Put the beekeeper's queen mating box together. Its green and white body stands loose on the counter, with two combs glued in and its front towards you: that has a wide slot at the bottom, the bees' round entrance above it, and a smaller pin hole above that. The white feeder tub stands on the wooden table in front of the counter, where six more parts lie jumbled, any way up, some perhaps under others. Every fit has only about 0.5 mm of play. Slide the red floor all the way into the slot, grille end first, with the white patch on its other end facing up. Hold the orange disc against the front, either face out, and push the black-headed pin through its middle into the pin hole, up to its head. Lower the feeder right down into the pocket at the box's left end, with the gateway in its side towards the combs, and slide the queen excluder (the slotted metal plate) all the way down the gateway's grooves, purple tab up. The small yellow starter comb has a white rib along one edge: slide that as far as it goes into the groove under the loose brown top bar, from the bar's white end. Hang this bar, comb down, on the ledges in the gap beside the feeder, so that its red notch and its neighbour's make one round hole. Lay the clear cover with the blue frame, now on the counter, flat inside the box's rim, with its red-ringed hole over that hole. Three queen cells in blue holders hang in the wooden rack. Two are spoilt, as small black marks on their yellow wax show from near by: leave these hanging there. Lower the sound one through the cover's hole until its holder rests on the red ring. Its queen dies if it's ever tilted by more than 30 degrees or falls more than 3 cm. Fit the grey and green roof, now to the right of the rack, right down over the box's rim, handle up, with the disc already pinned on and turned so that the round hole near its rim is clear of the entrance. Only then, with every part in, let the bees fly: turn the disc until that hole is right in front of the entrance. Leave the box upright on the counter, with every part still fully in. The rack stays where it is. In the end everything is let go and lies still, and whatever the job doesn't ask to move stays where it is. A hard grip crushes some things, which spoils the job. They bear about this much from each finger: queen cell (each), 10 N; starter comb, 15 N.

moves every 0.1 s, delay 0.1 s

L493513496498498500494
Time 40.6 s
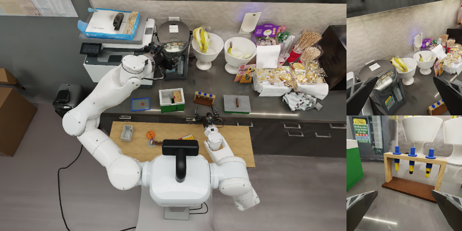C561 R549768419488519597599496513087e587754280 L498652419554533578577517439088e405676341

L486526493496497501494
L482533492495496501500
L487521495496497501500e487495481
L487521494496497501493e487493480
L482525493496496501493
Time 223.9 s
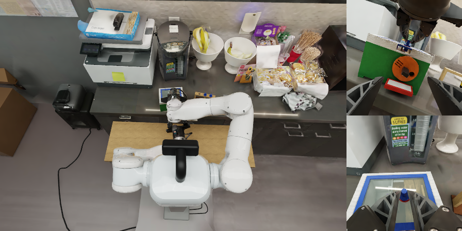C561 R499747430496557582600500504008e572676361 L505762401492500600594466508070e434749326

R501501500500500500511
R500501500500500500507
hold
hold
hold
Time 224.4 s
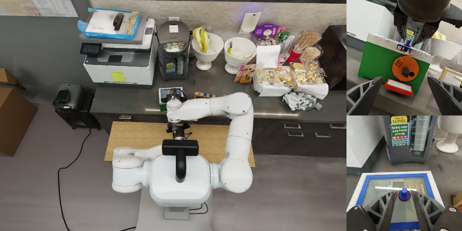C561 R499747430496557582600500504019e573676361 L505762401492500600594466508070e434749326

R501492496
R501484492
R500478491
R499478491
R499486495
R499493499
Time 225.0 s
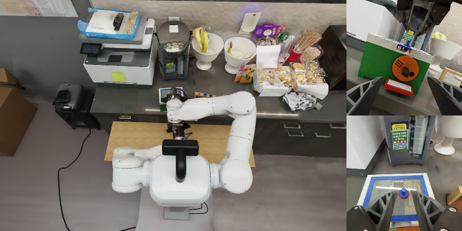C561 R500741426496557582600500504019e574673359 L505762401492500600594466508070e434749326

R501498500
R501498500
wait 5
R515497498499501501500
R529495496497502502500
R524496497498502502500
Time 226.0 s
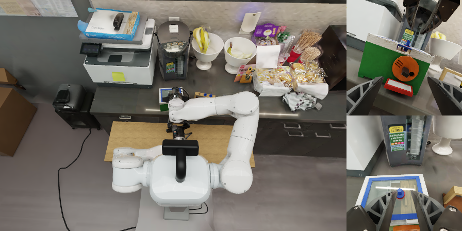C561 R504739426497558581600501503019e578672358 L505762401492500600594466508070e434749326

R522497496498501502500
R529498495497501502500
R528498497497501502500
R528501497497501501500
R533502497497501500500
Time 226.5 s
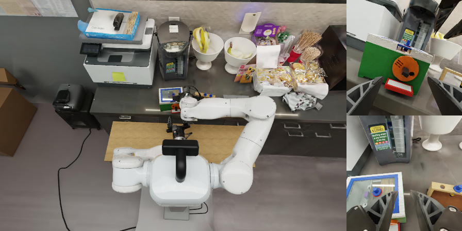C561 R518737424497562578600505500019e592670351 L505762401492500600594466508070e434749326

R535503497496501500500
R534503497496501501500
R535504498496502500500e528511480
R535505498496502500500e526512480
R533506498496501501500
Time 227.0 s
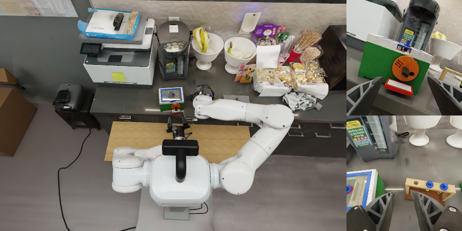C561 R536738422498567574600505498019e606672341 L505762401492500600594466508070e434749326

R534507499497500500500
R535507499497501499500
R535508499496501499505
R534508500496501500505
R535509501496501500500
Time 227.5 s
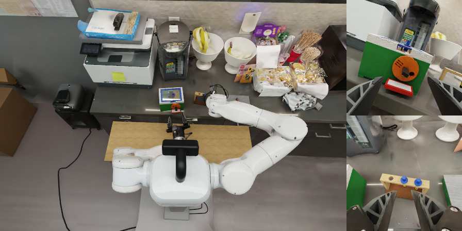C561 R555742421499572569600505496023e617676329 L505762401492500600594466508070e434749326

R535510501497501499500e514513481
R536510502497501499500e512514482
R533512500496501500500
R534511502497501499500
R535513501496501499500
